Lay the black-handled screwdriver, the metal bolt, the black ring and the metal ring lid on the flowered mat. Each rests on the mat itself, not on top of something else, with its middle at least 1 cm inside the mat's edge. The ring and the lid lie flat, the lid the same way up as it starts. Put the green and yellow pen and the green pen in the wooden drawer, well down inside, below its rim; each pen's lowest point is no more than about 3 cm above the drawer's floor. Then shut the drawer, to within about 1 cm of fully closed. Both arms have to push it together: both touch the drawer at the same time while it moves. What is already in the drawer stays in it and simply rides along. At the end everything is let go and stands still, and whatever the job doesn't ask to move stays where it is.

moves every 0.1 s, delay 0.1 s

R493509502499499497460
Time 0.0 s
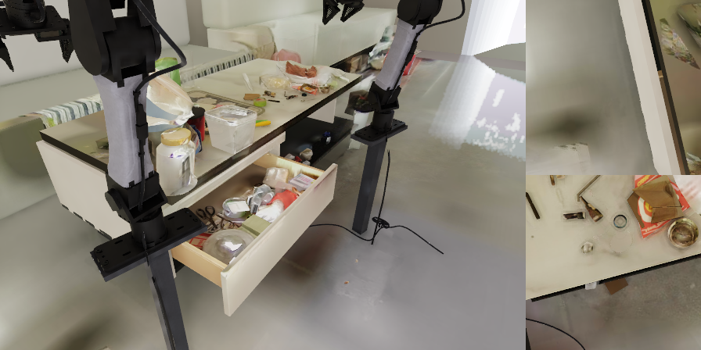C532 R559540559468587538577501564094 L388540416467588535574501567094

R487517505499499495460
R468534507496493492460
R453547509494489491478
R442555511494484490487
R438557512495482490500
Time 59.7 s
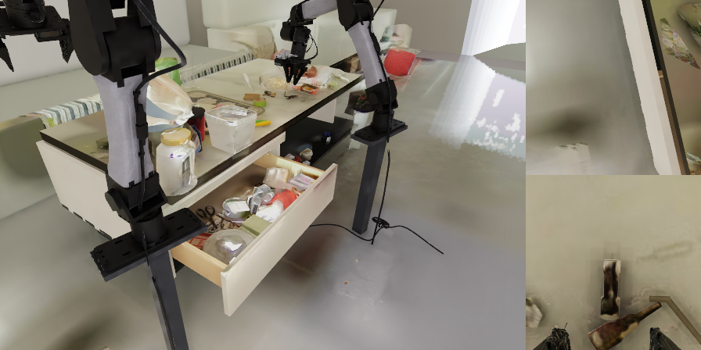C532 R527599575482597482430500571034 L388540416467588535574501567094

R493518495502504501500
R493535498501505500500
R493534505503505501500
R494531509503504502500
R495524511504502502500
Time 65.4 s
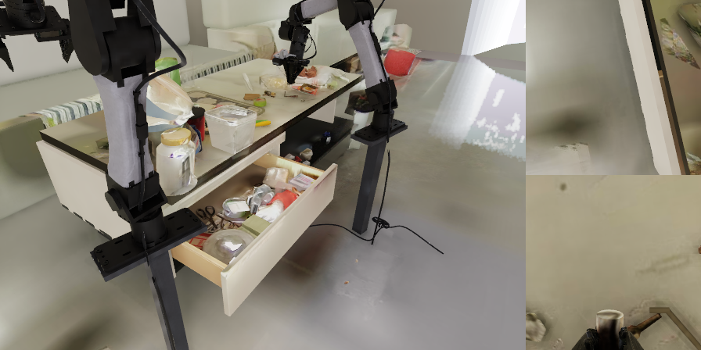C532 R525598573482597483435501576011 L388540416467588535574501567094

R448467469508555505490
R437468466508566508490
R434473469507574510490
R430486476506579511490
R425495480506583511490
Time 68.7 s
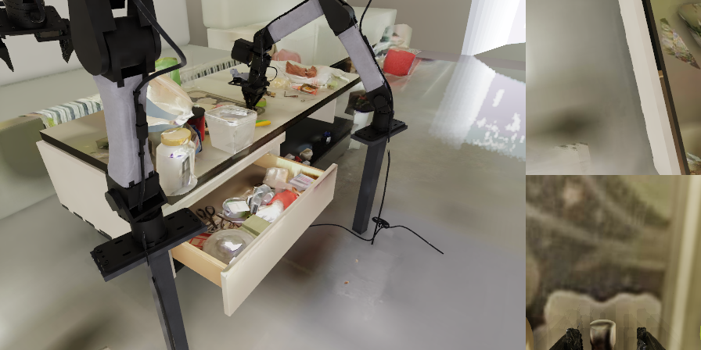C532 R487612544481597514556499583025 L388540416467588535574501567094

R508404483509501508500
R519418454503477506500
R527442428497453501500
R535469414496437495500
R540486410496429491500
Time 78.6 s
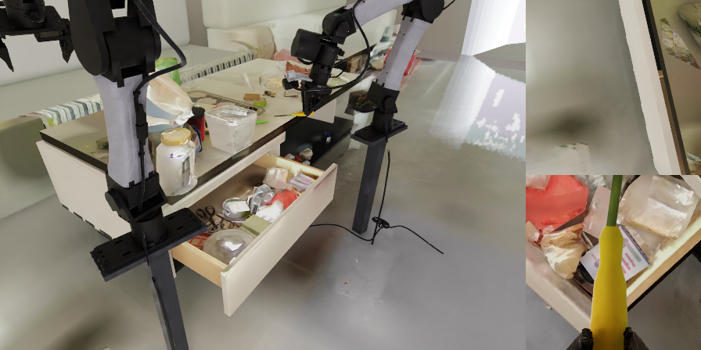C532 R532596482475597498485498599014 L388540416467588535574501567094

R464512432498542507490
R450508437500542509490
R449506439501539509490
R449507440501537509490
R449510441502535508490
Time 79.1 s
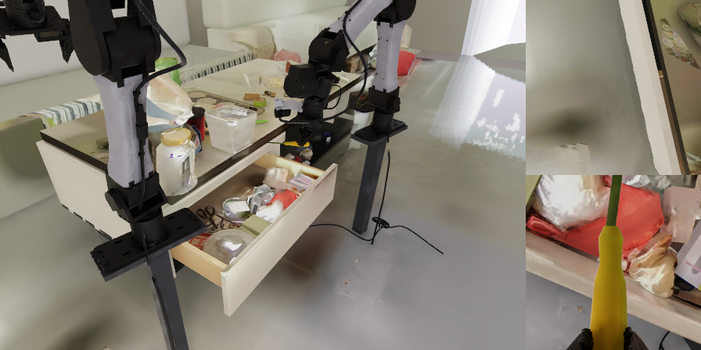C532 R523606452478597509522496598014 L388540416467588535574501567094

R447518448502532506490
R447525457503529504490
R449535476502524505490
R451542489501519506490
R473542506502512501490
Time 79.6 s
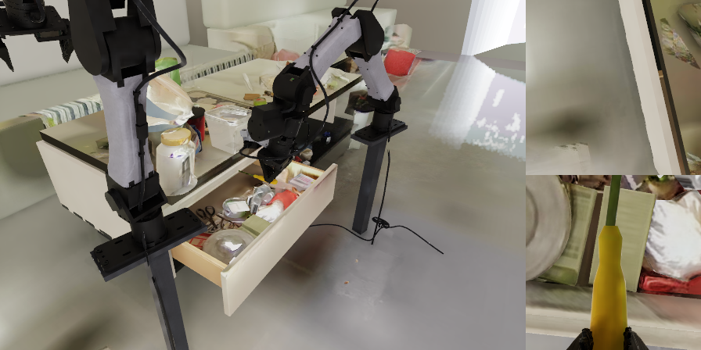C532 R502621427477597512551501586014 L388540416467588535574501567094

R485538510501506499490
R490519511500503500490
R492506507
R495501506
R496500507
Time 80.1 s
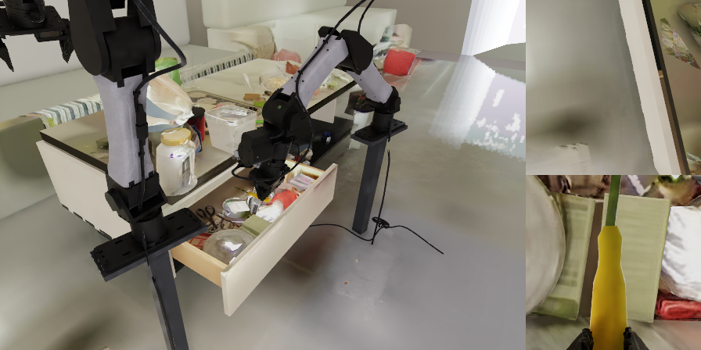C532 R498633427479597513556501583014 L388540416467588535574501567094

R497500508
R498500509502502499490
R498500510503502499490
R498500510503502499490
R498500510503501499490
R498500510503501499490
R498500510503502499490
R498500510503502499490
R498500510503502499490
R498500510503501499490
R498500510503501499490
R498499509503501499490
R499500509503501499490
R499499508503501499490
R499499508503501499490
R499500508503501499490
R499500508503501499490
R499499508503501499490
R499500509503501499490
R499499508503501499490
R499500509503501499490
R499499509503501499490
R499500508503501499490
R499499508503501499490
R499500508503501499490
R499500508503501499490
R499499509503501499490
R499499508503501499490
R499499508503501499490
R499499508503501499490
R499499508503501499490
R499500509503501499490
R499499508
R498498506
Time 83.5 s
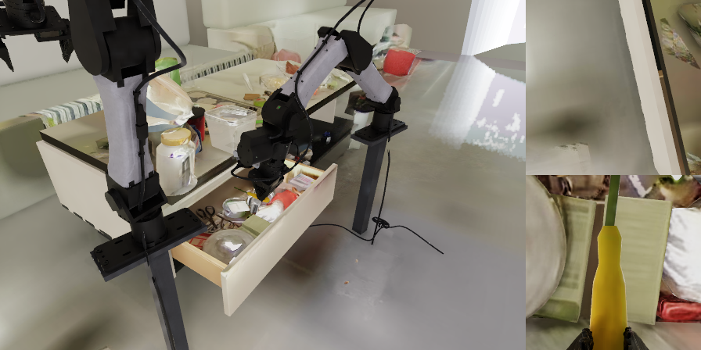C532 R498633428479597513556501583014 L388540416467588535574501567094

R498498504
R498498503
R498498503
R498497503
R497497503
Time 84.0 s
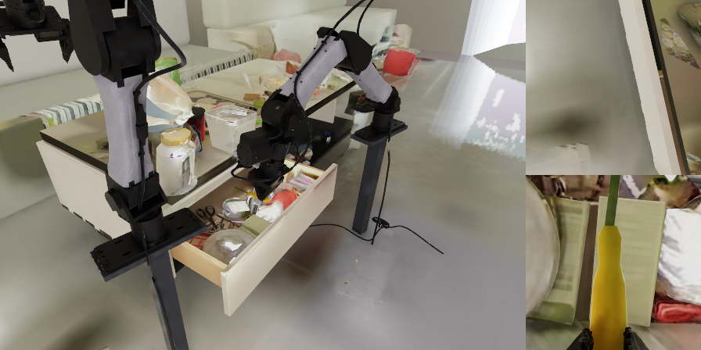C532 R498633429480597514556500583014 L388540416467588535574501567094

R497497503
R496507509503501502490
R494518515505501504490
R495536517505501504490
R497552518505501503490
R493550504499500503490
R486540490494499505490
R485526486493499505490
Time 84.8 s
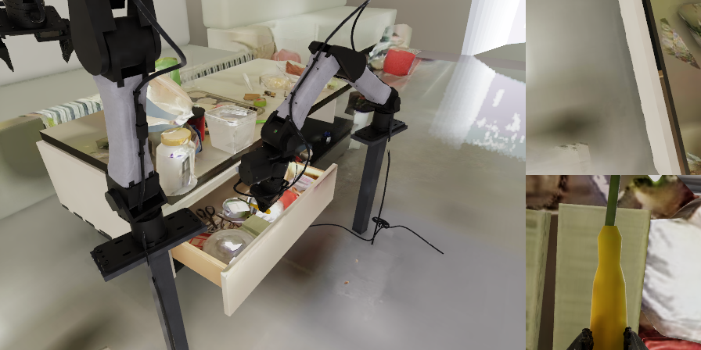C532 R499649433481596518557496582014 L388540416467588535574501567094

R487519488494499505490
R495517496497499502490
R502518502499499500490
R503512502
R503508502
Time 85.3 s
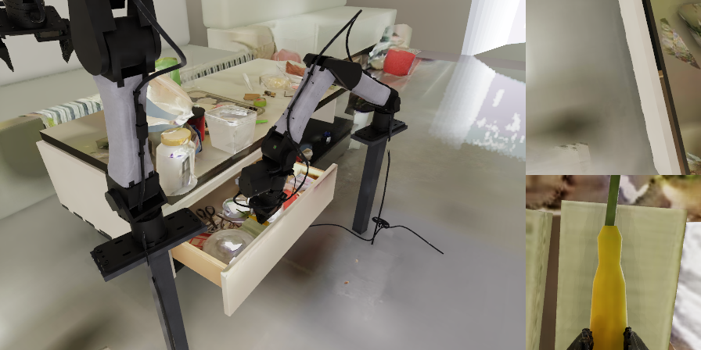C532 R498657432479597516557499582014 L388540416467588535574501567094

R502505502
R501504501
R501504502
R501504502
R502504502
R502504502
R502504502
R502504502
R502504502
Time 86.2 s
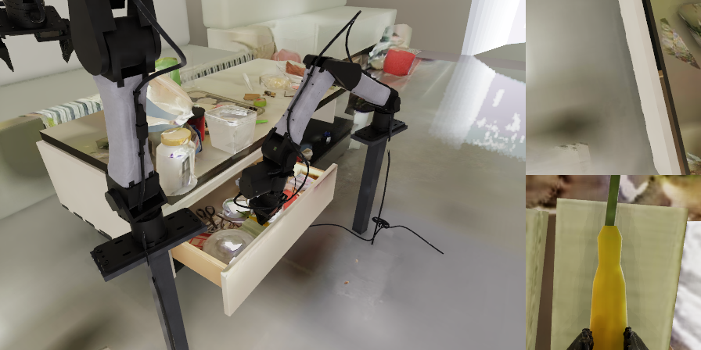C532 R498658432479597515557499582014 L388540416467588535574501567094

R501503501
R500502501
R500502501
R501502501
R501502501
R501502501
R501502501
R501502501
R501502501
R501502501
R501502501
R501502501500500499514
R502501501500500499512
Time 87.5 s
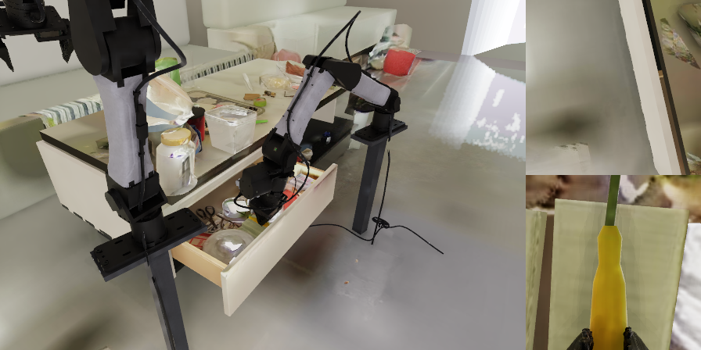C532 R498658432479597515557500582015 L388540416467588535574501567094

R502501501500500500509
hold
R499498498
R497496497
R498472497
